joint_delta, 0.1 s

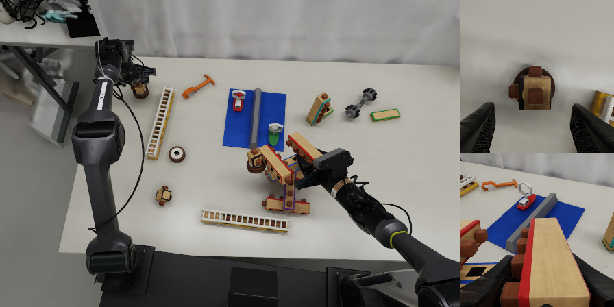R joints 17 79 -21 -33 -28 25, 313 -148 174, 75 49 -45, 53 -85 -3, 43. L joints 10 142 -128 -1 66 -1, 548 395 87, 26 4 -96, 20 -98 1, 63. Camera -38 35 950, 39 3 -92, 11 -99 2

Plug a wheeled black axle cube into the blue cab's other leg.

R500500500500500500457 L501502500504495502501
